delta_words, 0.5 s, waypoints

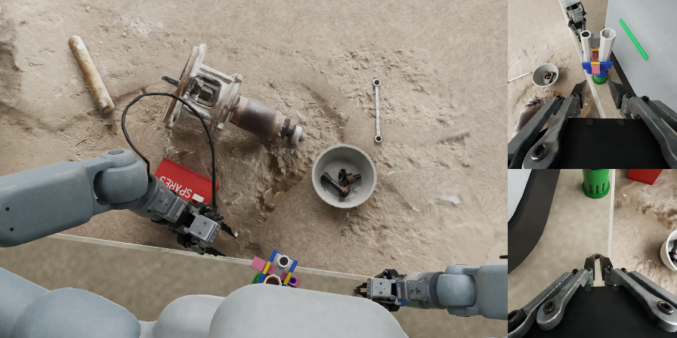R 250 1409 7, -53 85 1, 1 0 100, 10. L -54 1197 97, 60 73 -32, -47 0 -88, 40. Camera 1551, 0 98 21, 100 0 0

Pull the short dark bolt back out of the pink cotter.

R down 3 tipaway 0 close 10 L right 0 open 1
